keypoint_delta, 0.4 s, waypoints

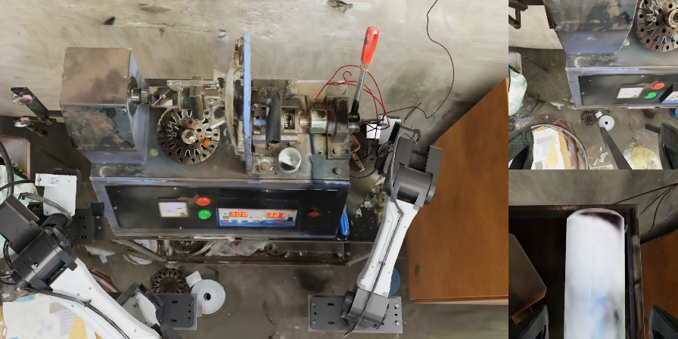R 360 1581 455, 3 87 50, 100 -1 -4, 67. L -331 1068 188, 2 83 55, 100 -2 -1, 83. Camera 1342, 0 97 24, 100 0 0

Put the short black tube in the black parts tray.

R524354462474499473450522480 L500500500504500500495500500
